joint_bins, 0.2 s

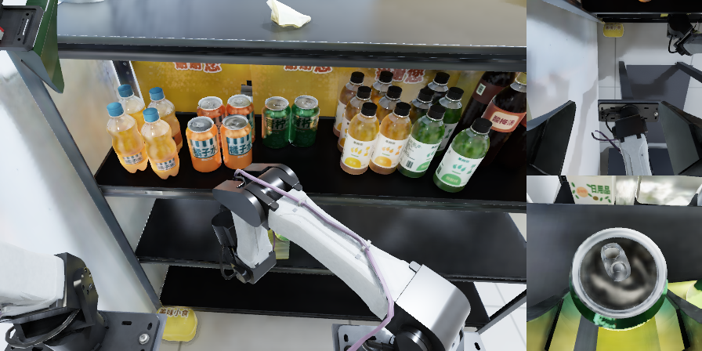R joints 48 181 83 75 47 15, 410 49 61, 97 -2 -26, -1 -100 2, 65. L joints 18 70 100 -93 8 16, 190 278 608, 46 0 -89, 1 -100 0, 87. Camera -139 -32 790, 71 4 -71, 6 -100 0

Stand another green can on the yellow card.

128 128 128 128 128 128 255 128 128 128 128 128 128 255
